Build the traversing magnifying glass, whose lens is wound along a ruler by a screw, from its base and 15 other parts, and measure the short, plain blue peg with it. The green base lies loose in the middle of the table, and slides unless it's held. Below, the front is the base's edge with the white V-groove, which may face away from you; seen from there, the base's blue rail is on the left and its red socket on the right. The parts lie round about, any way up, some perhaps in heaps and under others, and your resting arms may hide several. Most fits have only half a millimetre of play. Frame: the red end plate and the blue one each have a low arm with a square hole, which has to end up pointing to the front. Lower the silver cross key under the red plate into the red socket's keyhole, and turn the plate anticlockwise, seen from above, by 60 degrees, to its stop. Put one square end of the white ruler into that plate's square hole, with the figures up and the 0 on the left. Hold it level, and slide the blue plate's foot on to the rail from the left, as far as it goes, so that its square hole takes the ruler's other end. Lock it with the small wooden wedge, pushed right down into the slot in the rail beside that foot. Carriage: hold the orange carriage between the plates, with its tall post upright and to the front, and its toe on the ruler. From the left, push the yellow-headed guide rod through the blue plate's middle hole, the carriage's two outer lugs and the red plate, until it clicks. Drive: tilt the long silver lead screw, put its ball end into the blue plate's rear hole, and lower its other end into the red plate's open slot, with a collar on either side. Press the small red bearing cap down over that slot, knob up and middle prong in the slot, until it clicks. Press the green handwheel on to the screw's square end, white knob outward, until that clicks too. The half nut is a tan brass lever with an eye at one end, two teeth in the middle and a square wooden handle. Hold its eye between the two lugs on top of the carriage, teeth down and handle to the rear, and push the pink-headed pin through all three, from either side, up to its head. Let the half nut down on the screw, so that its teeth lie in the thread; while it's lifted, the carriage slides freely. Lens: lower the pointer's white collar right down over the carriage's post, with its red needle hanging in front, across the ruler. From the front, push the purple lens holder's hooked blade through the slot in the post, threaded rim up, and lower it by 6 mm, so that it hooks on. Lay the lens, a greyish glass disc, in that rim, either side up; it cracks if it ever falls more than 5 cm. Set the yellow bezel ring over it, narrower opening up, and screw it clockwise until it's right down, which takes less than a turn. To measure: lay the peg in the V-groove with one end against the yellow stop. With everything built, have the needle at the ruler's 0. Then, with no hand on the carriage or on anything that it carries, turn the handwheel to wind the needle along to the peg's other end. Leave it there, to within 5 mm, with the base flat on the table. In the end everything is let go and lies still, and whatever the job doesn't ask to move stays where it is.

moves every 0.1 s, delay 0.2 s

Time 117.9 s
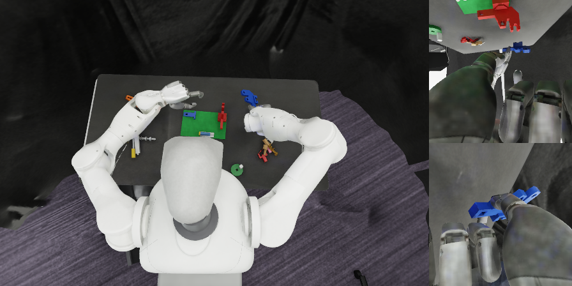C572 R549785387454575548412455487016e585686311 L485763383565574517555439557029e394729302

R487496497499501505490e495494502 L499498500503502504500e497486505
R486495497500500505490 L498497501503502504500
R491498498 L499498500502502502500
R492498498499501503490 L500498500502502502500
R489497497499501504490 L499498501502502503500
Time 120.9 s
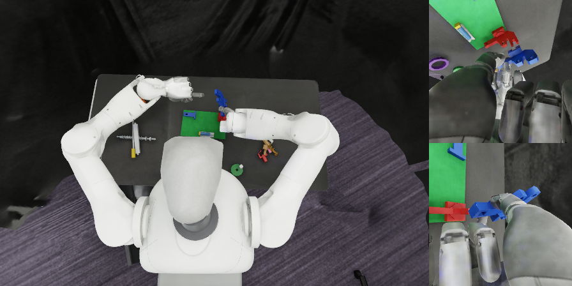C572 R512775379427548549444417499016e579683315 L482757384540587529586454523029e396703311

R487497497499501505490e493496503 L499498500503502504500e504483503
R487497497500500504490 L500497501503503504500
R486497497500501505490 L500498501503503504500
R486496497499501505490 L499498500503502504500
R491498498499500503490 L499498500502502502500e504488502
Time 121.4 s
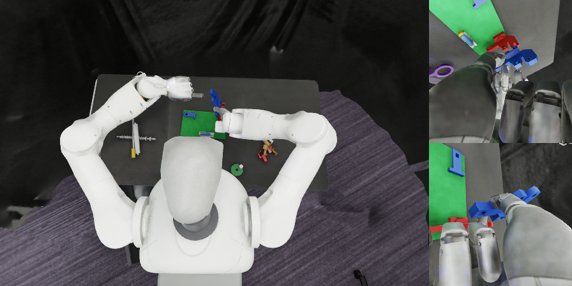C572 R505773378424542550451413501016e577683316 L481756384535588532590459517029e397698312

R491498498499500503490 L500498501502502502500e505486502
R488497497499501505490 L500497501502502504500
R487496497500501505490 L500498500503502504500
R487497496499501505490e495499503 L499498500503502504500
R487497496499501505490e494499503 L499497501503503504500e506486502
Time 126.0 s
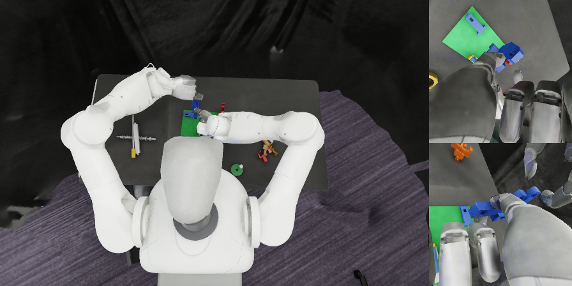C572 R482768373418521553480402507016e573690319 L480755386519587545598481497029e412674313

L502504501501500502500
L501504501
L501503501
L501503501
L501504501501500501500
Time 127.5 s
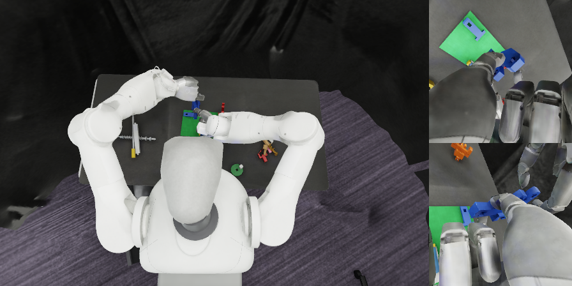C572 R482768373418521553480402507016e573690319 L481759388516587547599484497029e418673315

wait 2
L500501500500500501471
L500500500500500501471
L499500500500500500492
L499500500500500500492
L500500500500500500492
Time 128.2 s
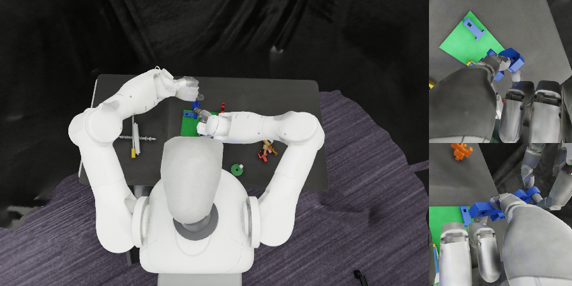C572 R482768373418521553480402507016e573690319 L481759387516587547599484497010e418673315

hold
hold
hold
hold
R500500500500500500523
R500500500500500500523
R500500500500500500516
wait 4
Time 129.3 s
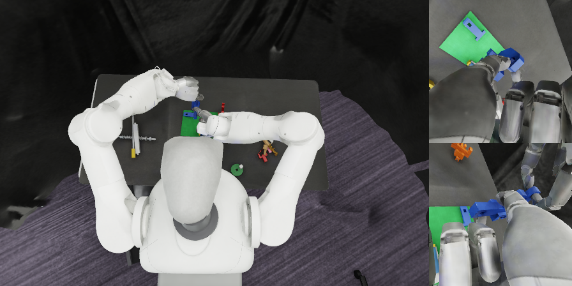C572 R482768373418521553480402507033e573689319 L481759388516587547599484497010e418673315

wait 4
R505499497
R510498494
R512497493
R512497493
R512497494
R511497494
R507502499499501500500 L496505500
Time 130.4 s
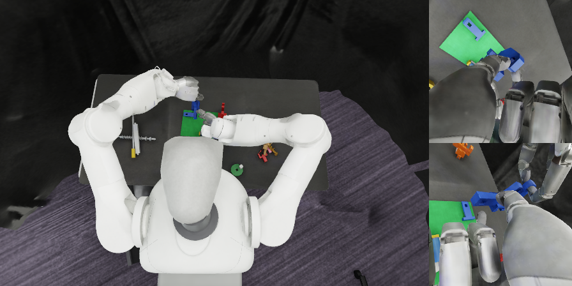C572 R487766369418521553480402507033e577688317 L481759388516587547599484497010e418673315

R503507503497503500500 L493510501500500502492
R501510503497504500500 L492512502
R500509504497504500500 L493512501501500502492
R501509504497504500500 L492512501
R501510504497504500500 L492511501500500501492
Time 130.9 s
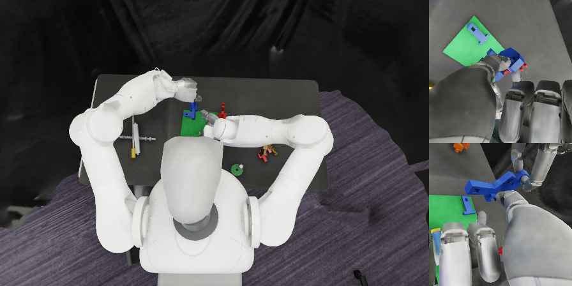C572 R490769370420523556480403511033e578689316 L479763388514587548599486496010e418675316

R501508503498503500500 L493509501
R500507503498503500500 L494509501500500502492
R501509504497504500500 L493511502
R501510504497504499500 L492512502500500502492
R501509504497503499500 L492512501
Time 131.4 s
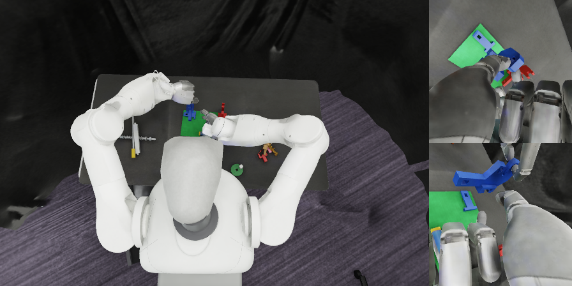C572 R491773372424525560482403517033e577692318 L475769389512587548599489496010e418677317

R501509504497503500500 L493511501500501501492
R501510504497504500500 L492511501500501502492
R500508503497503500500 L494509501
R500508503497503500500 L494509501e494509501
R501509504497504500500 L493511501501500501492e493510501
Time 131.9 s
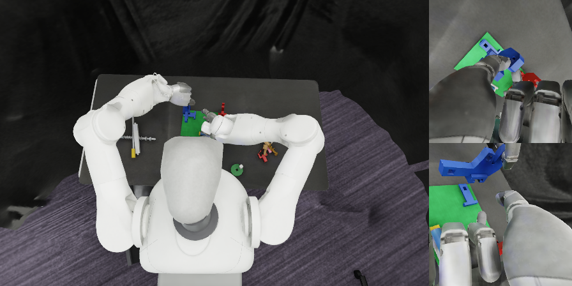C572 R492778374429529564483404524033e574695319 L471775389509587548600492495010e418681318

R501509504497504500500 L491512502501500502492
R501509504497504499500 L492511502
R501509503498504499500 L493511501500500502492
R500508503498503500500 L493510501
R500508503497503500500 L494509501
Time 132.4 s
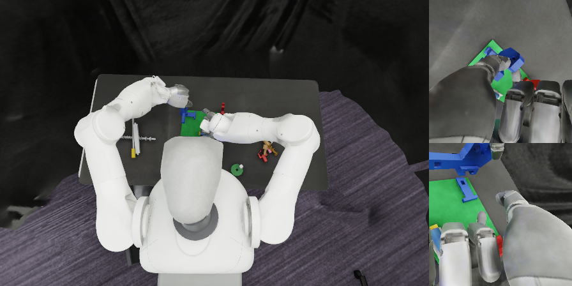C572 R492783376434533567484406530033e572697320 L467781390508587549600494494010e416685319

R500505502 L497506501
R500504501499501500500 L497505501500500501492
R501505502499502500500 L496506501
R501505502498502500500 L495507500500500501492
R500505502498502500500 L496506500
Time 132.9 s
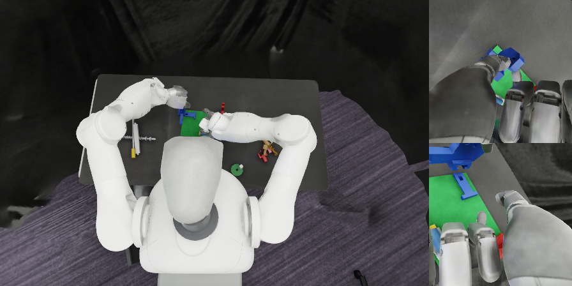C572 R493786378437535569485407534033e570699321 L464784391506587549600496494010e417687319

R500505502 L497505501500500501492
R500504501499502500500 L497505501
R500504501 L497505500
R500503501499501500500 L497504500500500501492
R500503501 L497503501
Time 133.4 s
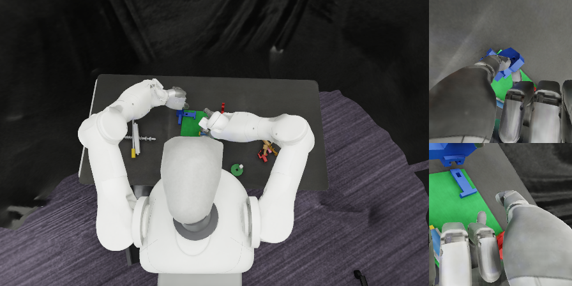C572 R493789379439537570487408536033e569701321 L462787391505587549600498494010e417689320

R500503501499501500500 L498503501
R500503501 L498503500
R500502501499501500500 L498503500
R500502500 L498503501
R500502500499501500500 L498503501500500501492
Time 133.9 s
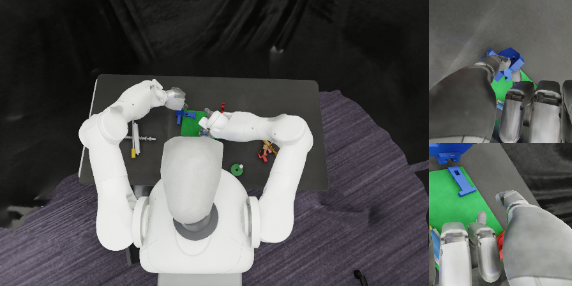C572 R494790380440538571487408538034e568702321 L461789391504587549600499494010e417690320

R500503501 L498503500
R500503501499501500500 L499503500
R499502500 L498502500
R499502500499501500500 L498502500
R500502501 L498503501
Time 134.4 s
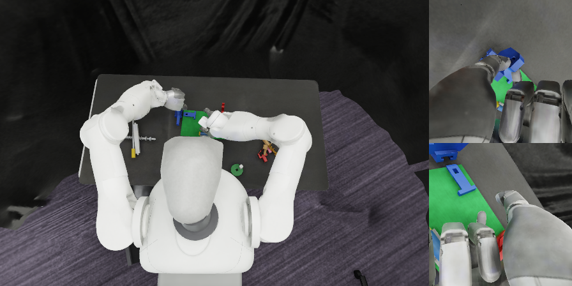C572 R494791380442539571488409539034e568703322 L460791391503587549600499494010e417691320

R500502501499501500500 L498503501501500501492
hold
hold
Re497496501
Re497496501
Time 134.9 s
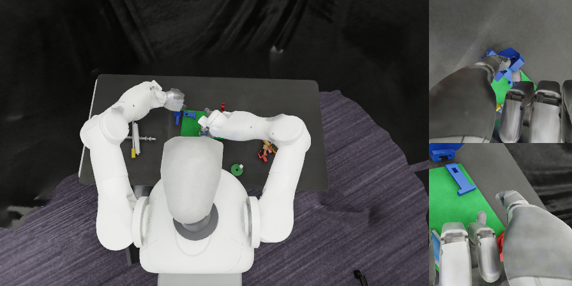C572 R494792381443539572488409541034e567703322 L459792392503587549600500494010e417692320

hold
hold
hold
hold
hold
hold
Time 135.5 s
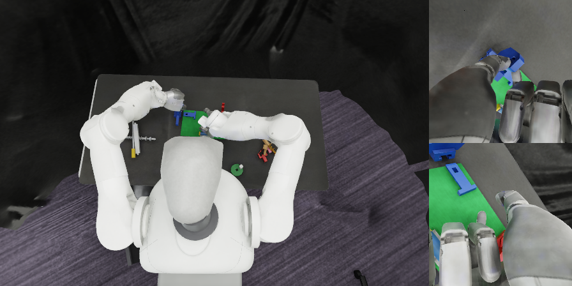C572 R494792380443540572488409541034e566702322 L459792392503587550600500494010e417692320

hold
L501501500499501499492
L502502501499502498492
L503502501
L503502501500501498492
L502502501
hold
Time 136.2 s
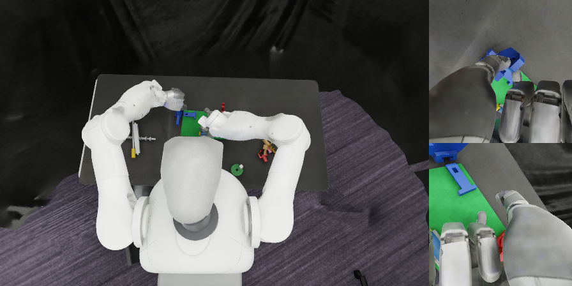C572 R494792380443540572488409541034e566702322 L460792392505587549600498492010e418693320

hold
hold
hold
L502500500
L504500499499501500492
L504500499
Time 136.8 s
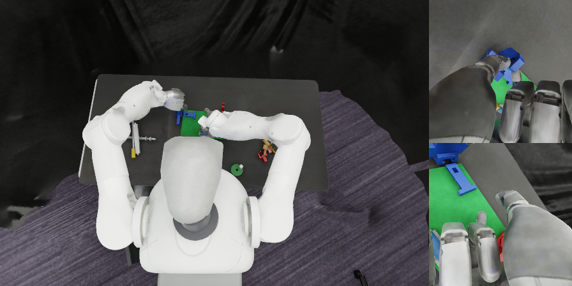C572 R494792380443540572488409541034e566702322 L460793392506587549600497492010e418694321

L503500500
L502500500
L502502500
L502503500
L501503500
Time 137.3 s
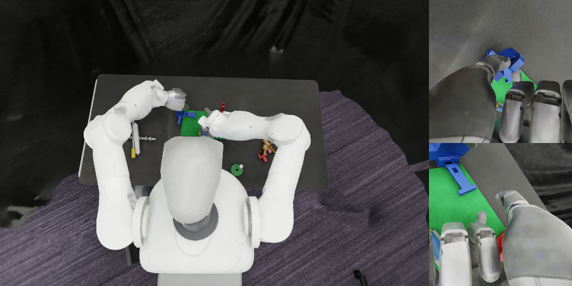C572 R494792380443540572488409541034e566702322 L462793392507587548600497491010e419695321

L501501500
L502500500
L503500500
L503501499
L503501499
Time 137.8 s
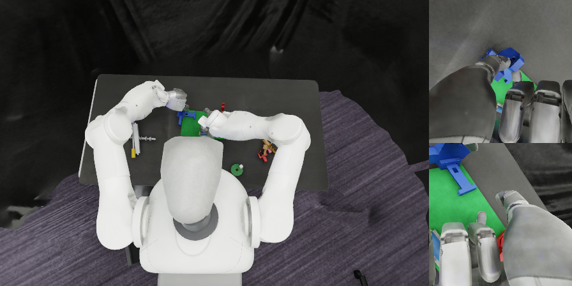C572 R494792380443540572488409541034e566702322 L463793392507587548600497491010e419695321

L503500500
hold
hold
hold
hold
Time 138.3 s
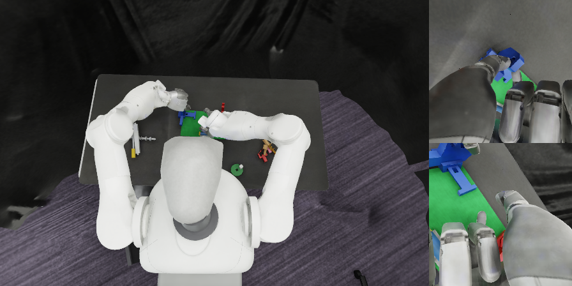C572 R494792380443540572488409541034e566702322 L464793392507587548600497491010e420695321

L502500499
L503500499500499499492
L504500500
L503500500
L503500500
L503500500
L504500499
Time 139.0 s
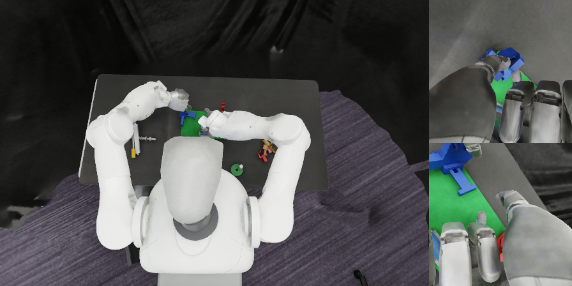C572 R494792380443540572488409541034e566702322 L465793392507587548600497492010e420695321

L504500499
L504500500
L503500500
L503500500
L503500500
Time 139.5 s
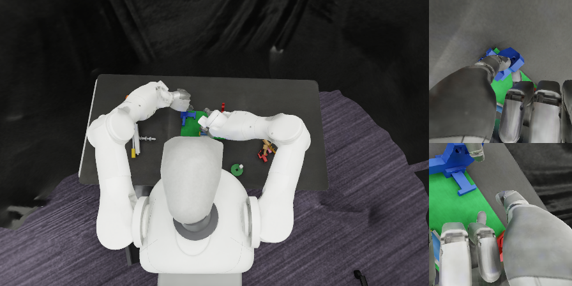C572 R494792380443540572488409541034e566702322 L467793392507587548600496492010e421695321

L502500500
hold
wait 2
L500500500500500500519
L500500500500500500519
L500500500500500500513
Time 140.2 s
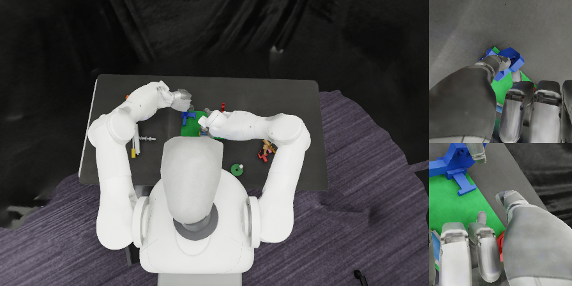C572 R494792380443540572488409541034e566702322 L468793392507587548600496492010e421695321

hold
hold
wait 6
L500494498500500500506
L500489496500500500506
L499486496
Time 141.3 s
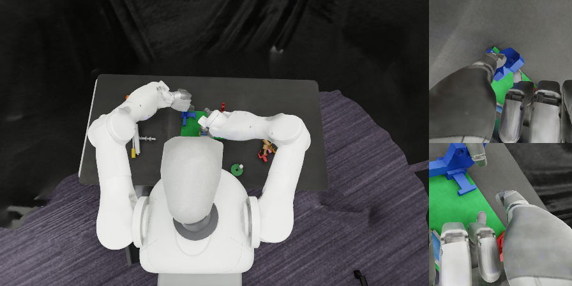C572 R494792380443540572488409541034e566702322 L468793391507587548600496492025e421694321

L499487496
L498488497
L493494496
L489499495499499500500
L487501494498498500500
